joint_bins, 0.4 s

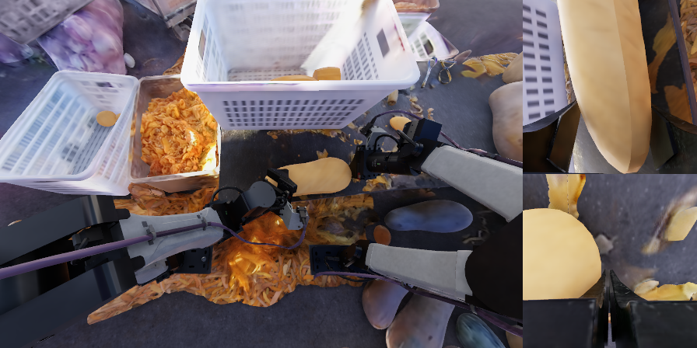R joints -23 91 44 -29 -30 -27, 269 -285 25, 39 37 -84, 21 -93 -31, 0. L joints -60 95 24 43 -1 59, 223 -70 51, 45 -76 -46, -64 8 -76, 71. Camera 74 1 564, 32 0 -95, 1 -100 0

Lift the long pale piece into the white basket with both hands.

154 105 108 148 138 164 0 154 103 105 119 160 143 187
